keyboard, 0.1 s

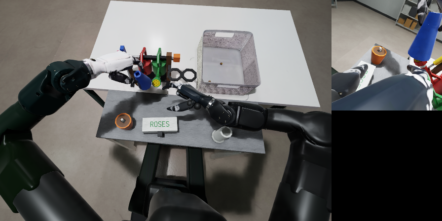R -1 506 246, -92 38 -11, -24 -32 92, 70, tips -15 66 175, -16 151 183, -23 96 122, -42 99 120, -60 102 115. L -99 434 299, 50 86 -4, 50 -25 83, 32, tips -4 96 169, -6 147 179, 4 105 117, 24 109 118, 42 111 116. Camera 717, -1 93 36, 100 1 0

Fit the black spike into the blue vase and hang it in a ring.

R> r3 w4 e1 j1 z6 L> d6 r2 w3 e1 x32
